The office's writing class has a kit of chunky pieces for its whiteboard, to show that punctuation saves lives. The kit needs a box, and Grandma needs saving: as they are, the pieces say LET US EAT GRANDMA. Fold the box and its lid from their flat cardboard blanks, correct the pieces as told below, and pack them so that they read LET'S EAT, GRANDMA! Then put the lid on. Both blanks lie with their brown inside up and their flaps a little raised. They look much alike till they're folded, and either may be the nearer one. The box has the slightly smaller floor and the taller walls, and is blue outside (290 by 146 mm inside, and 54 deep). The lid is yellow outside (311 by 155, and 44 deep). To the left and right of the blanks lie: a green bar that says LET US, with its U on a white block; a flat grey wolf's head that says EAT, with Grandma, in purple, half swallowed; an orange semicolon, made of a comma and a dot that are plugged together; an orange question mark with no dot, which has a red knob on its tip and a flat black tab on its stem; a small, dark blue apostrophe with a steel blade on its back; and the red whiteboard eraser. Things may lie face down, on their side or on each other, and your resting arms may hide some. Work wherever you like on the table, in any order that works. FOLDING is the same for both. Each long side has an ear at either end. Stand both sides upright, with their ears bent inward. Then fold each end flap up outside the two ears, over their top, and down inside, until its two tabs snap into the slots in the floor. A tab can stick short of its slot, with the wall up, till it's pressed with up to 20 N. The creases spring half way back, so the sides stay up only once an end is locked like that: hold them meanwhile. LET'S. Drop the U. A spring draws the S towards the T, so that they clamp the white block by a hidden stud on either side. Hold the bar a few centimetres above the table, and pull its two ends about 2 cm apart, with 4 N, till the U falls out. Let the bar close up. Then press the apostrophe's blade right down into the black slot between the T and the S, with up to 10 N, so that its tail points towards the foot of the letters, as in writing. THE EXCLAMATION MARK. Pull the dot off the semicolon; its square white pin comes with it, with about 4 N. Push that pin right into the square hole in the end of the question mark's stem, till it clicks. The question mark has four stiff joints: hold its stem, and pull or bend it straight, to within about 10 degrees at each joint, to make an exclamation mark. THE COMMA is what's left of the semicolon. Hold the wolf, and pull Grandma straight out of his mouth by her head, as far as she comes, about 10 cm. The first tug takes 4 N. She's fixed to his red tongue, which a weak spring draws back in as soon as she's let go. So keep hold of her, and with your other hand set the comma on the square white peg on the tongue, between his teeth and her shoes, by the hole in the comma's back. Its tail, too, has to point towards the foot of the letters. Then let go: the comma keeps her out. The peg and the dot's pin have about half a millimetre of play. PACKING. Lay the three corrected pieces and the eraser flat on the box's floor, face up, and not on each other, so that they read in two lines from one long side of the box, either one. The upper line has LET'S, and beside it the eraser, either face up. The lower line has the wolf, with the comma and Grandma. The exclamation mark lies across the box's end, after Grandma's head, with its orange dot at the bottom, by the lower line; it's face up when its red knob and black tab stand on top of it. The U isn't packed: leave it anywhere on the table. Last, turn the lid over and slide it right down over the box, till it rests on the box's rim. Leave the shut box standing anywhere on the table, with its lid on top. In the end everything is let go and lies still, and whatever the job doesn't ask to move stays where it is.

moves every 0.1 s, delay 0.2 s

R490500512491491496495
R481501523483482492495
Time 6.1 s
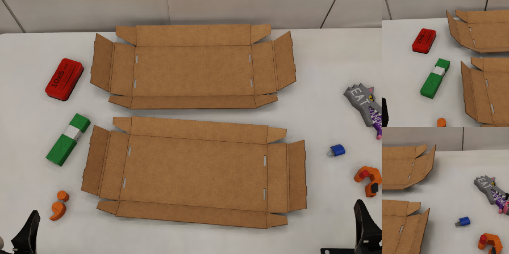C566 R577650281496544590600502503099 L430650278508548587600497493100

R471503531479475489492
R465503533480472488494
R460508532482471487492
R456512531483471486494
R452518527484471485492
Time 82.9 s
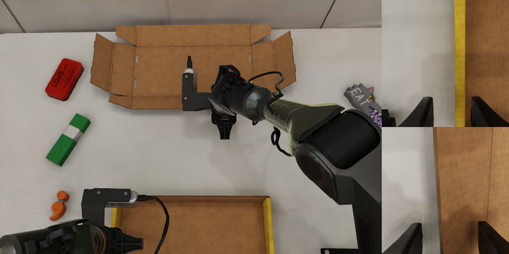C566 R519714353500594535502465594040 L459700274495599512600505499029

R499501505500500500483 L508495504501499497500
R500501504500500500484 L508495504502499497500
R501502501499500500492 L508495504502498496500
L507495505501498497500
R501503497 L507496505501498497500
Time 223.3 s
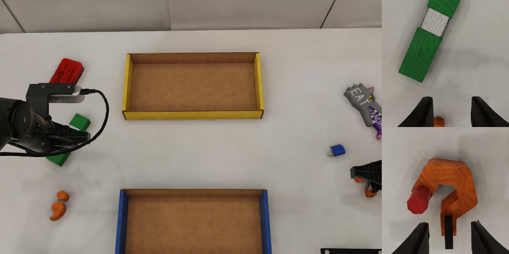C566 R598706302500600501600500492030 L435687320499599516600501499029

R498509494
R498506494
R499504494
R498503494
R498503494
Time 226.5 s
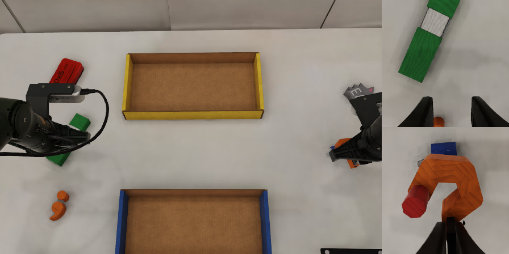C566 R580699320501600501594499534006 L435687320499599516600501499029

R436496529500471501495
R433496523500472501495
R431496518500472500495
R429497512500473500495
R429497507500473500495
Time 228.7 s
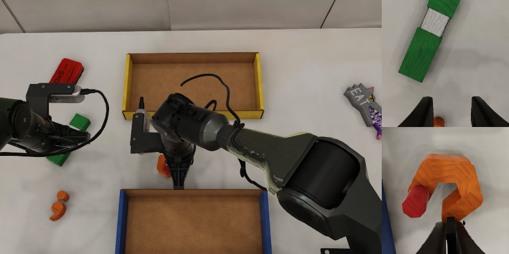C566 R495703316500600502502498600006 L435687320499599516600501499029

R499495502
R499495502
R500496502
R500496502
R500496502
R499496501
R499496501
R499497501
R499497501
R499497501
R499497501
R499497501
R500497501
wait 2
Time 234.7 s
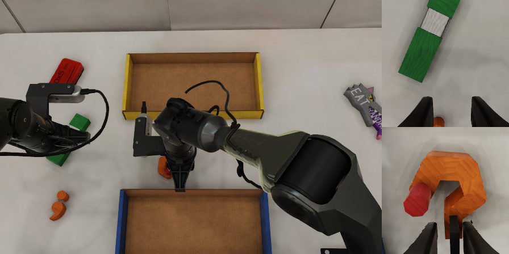C566 R495704316500600501503499600018 L435687320499599516600501499029

R498484501
R498490500
R498490500
R498492501
R499494501
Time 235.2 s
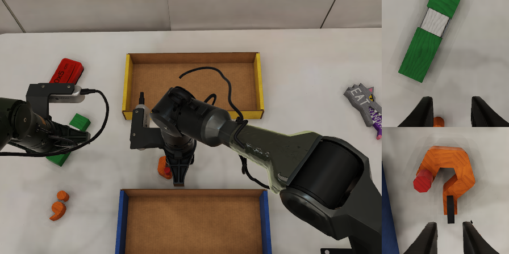C566 R495700316500600501503499600018 L435687320499599516600501499029

R499495501
R499496501
R499496501
R499496501
R499496501
R499495501
R499496500
R500497500
hold
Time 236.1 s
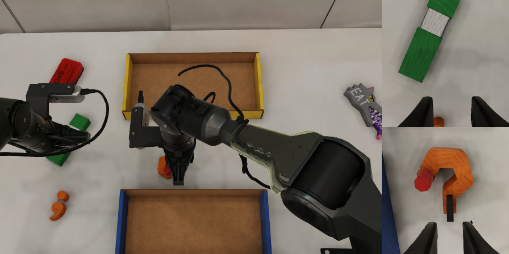C566 R495699316500600501503499600018 L435687320499599516600501499029

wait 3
R520494510501512501500 L495511483497504501505
R540489520502524501500 L489521466493507502505
R557487525502534502500 L486529452490510502508
R564488526503537503500 L486529447490511502506
R566490522504538503500 L489527447491512501508
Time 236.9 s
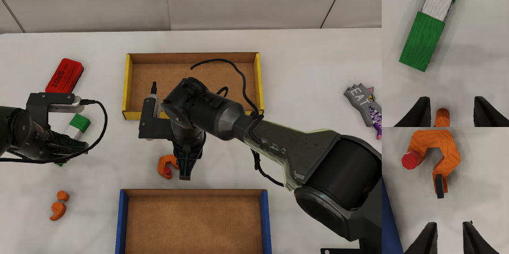C566 R505694320499600501522499598018 L432693312498600510600502493036

R567492518504538503500 L490525446491512500505
R568493512504539503500 L494516464494508500500
R569494508504539503500 L497507481497504500500
R570496501505540502500 L500501495
R569497497505540502500 L500500498
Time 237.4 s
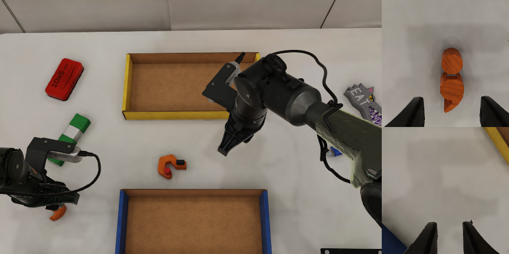C566 R535689326497600507573498568018 L428701294498600498598501480043

R568499491505541503500 L500500498
R567501487505541503500 L500500497
R563503480505542503500 L500500497
R561505476505541503500 L500500497
R540504484504528502500 L500500497
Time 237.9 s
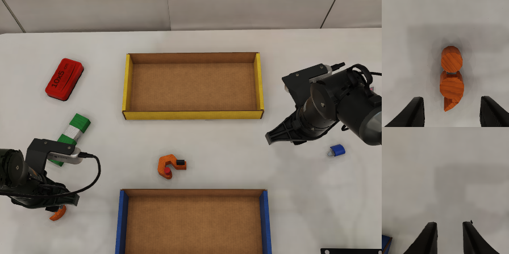C566 R561687320499599514599499516018 L428701295498600499598501480043

R520504493503514500500 L500501497
R507503500502505499500 L500501498
R503504501
R502504501
R502503501
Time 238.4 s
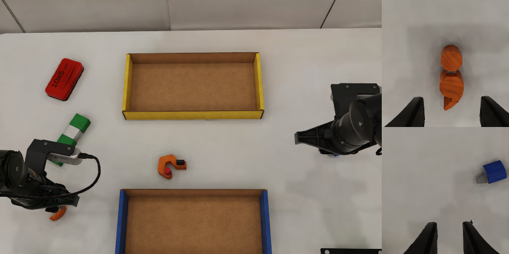C566 R568687317501599517600500497018 L428701294498600499598501480043

R502503501
R502504500
R502504500
R502503500
R502503501
R502503501
R502503501
R502504501 L500511499
R502503501 L500520498
R502503500 L500522498
R501503500 L500521499
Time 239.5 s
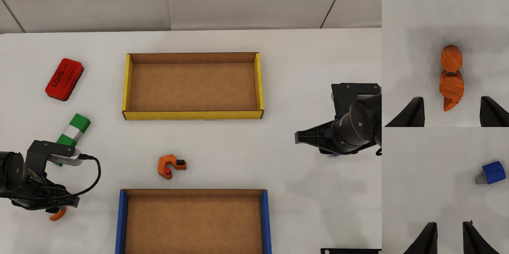C566 R569687318501598517600500497018 L428704294498600500598502480043

R501503500 L500518500
R501503500 L500516500
R501503500 L500514499
R501504499 L500512499
R501503499 L500512498
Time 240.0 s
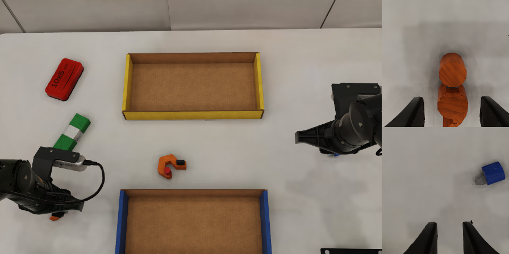C566 R569687318501598517600499497018 L428711294498600500598502480043

R501502500 L500509498
L500509498
L500509498
L500507498
L500505498
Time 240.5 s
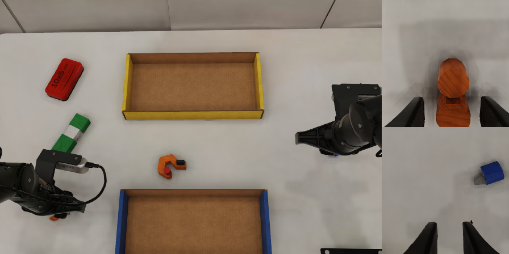C566 R569687318502598517600499497018 L428714294498600500598502480043

L500503498
L500503498
L500502498
L500502498
L500502498
L500502498
L500502498
L500502498
hold
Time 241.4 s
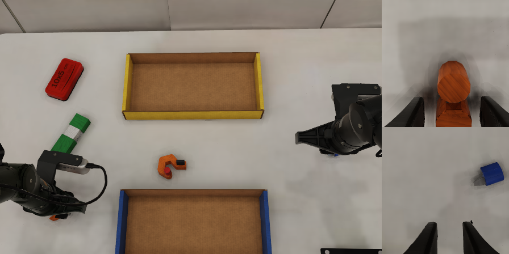C566 R569687318502598518600499497018 L428715294498600499598501480043

hold
hold
hold
L500500500500499500460
L500500500500499500460
L500500500500499500472
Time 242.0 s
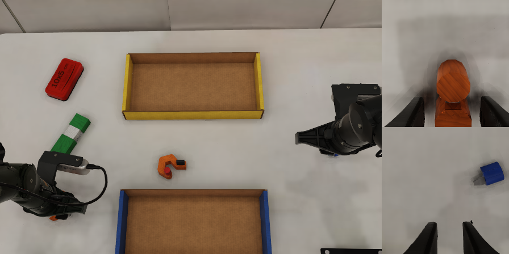C566 R569688318502598518600499497018 L428715293498600499598501480026

L500500500500500500478
L500500500500500500478
L500500500500500500478
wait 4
L502485504
L504469508
L511465525500513500490
L518470539500526500490
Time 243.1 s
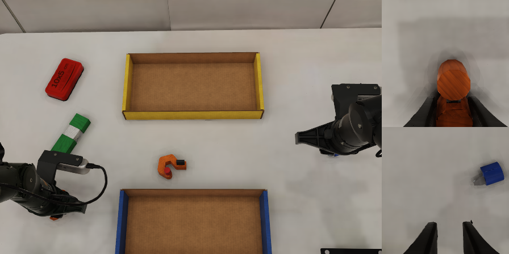C566 R569688318502598518600499497018 L429712294499600499598501480023

L528479551501537500490
L535486555501541501490
L543492553500542501490
L547494550500542501490
L551497546500542501490
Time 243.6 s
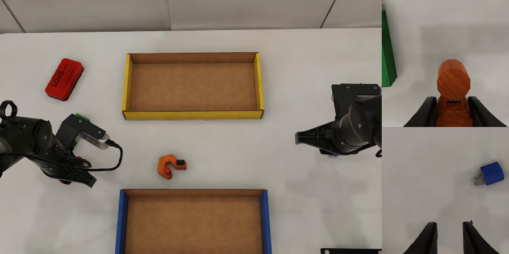C566 R569688318502598518600499497018 L442704317499600501577502436023

L555499543500542501490
L559501537500542502490
L561503532500542502490
L564505525500542502490
L564506521500542502490
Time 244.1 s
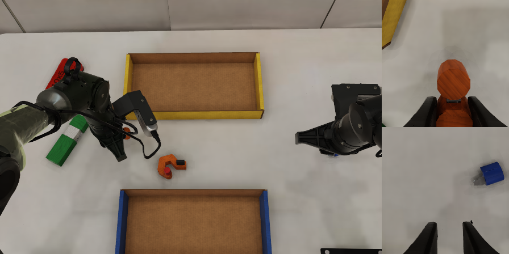C566 R569688318502598518600499497018 L467706333499600502529502404023

L543503512500529501490
L520500505500516501490
L504497501500506501490
L500496501
L500495501
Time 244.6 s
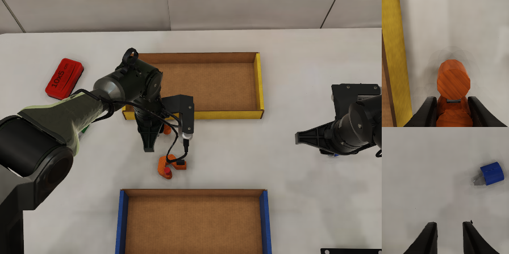C566 R569688318502598518600499497018 L480709337499600501499501400023

L500495501
L500495501
L499495502
L499495502
L500495502
L500495501
L500495502
L499495502
L499501502
L500506502
L500508502
L500508501
L500508501
L500505501
L499505502
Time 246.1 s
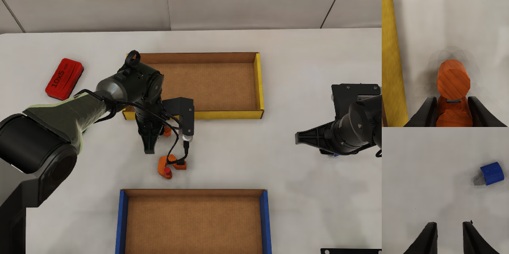C566 R569688318502598518600499497018 L480712337499600501499501400023

L499505502
L500506501
L500503501
hold
L500498501
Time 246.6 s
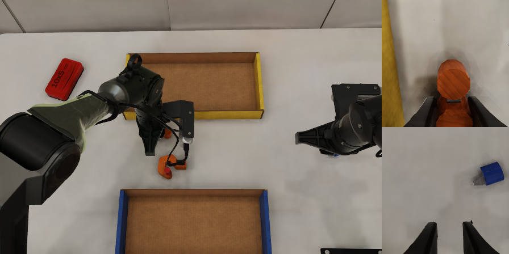C566 R569688318502598518600499497018 L480715337499600501499501400023

L500498501
L500498501
L499498501
L499498501
hold
L500498501
L500498501
hold
L499498501
L499498501
L500498501501500500514
L500498501501500500514
L500498501500500500512
L500497501
L500497501
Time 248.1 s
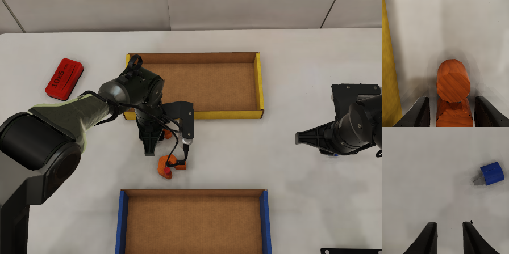C566 R569688318502598518600499497018 L480715337499600501499501400036

L501497501
L501475501
L501453501
L501457501
L501473501
L499490500
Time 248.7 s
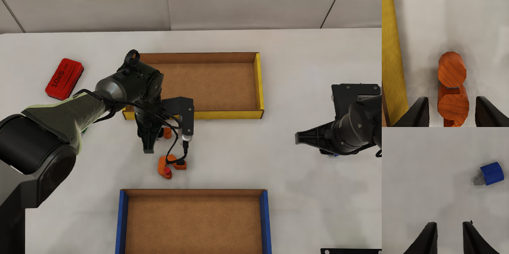C566 R569688318502598518600499497018 L480705337499600502498502400036

L499496500
L500496501
L501497501
L500497501
L500497501
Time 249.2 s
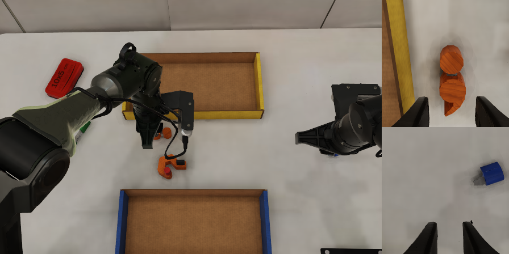C566 R569688318502599517600499498018 L480704337499600501499501400036

L500497501
L501497501
L501497501
L500497501
L500498501
L500498501
L500498501
R480502511500486503500 L499491498498486498500
R459503521499473505500 L498484496496473495500
R442503530501463507506 L498486494494462493500
R434502533502460509506 L499491494493457492500
R431503531504459509505 L499498492491456492500
R430504528505459509500 L499502491489456493500
R429505525506460509500 L500502493489456493500
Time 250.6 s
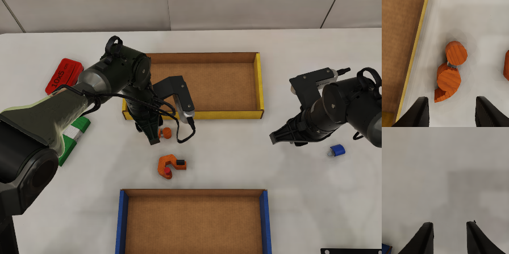C566 R550691326487598513591506542024 L479700336506600496541494409036

R428505523507461510500 L501502495490456493500
R428506519508462510506 L501501496490457494500
R427506516510462510506 L501501498489457494500
R427508512511463510505 L501500499489457494500
R426508510512463511500 L500500500488456494500
